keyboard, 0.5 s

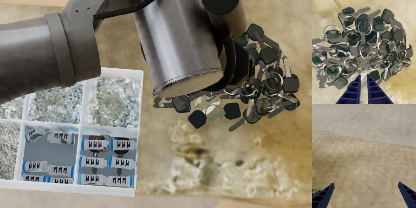R 345 708 373, -17 57 81, 98 -1 21, 103. L 126 803 262, 29 94 16, 96 -28 -7, 12. Camera 854, 6 96 27, 100 -6 0

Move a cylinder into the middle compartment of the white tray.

L> a77 r31 s66 k1 j8 x1
